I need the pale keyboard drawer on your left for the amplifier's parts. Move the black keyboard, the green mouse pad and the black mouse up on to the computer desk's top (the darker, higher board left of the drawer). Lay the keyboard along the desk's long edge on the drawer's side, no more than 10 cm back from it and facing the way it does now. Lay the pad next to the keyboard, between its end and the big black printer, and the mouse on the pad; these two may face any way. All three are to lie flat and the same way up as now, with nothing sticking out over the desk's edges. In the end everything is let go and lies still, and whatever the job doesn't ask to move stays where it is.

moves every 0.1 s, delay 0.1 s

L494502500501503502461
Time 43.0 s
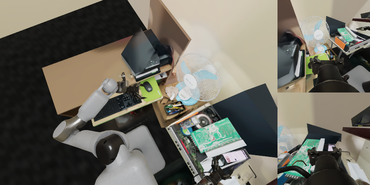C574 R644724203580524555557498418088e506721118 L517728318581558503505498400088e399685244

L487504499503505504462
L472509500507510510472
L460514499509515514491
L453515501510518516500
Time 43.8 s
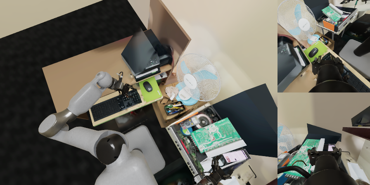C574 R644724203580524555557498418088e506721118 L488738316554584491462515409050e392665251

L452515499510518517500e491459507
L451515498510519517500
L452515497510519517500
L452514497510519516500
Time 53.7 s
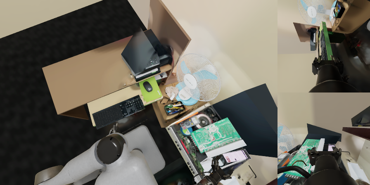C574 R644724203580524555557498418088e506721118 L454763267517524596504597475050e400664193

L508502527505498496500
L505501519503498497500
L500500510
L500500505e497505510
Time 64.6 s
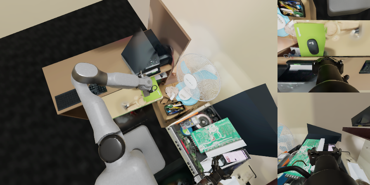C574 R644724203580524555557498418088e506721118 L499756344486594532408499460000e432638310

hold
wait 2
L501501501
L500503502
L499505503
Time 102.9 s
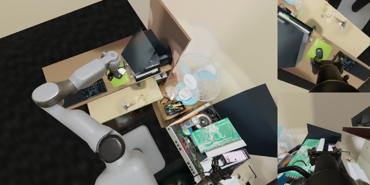C574 R644724203580524555557498418088e506721118 L451732353485598510445500416084e401636282

hold
hold
hold
hold
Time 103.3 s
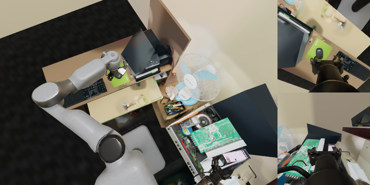C574 R644724203580524555557498418088e506721118 L451732353485598510445500416084e401636282

hold
hold
hold
hold
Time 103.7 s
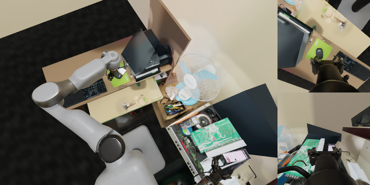C574 R644724203580524555557498418088e506721118 L451732353485598510445500416084e401636282

hold
hold
hold
hold
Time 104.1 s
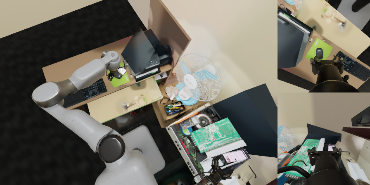C574 R644724203580524555557498418088e506721118 L451732353485598510445500416084e401636282

done
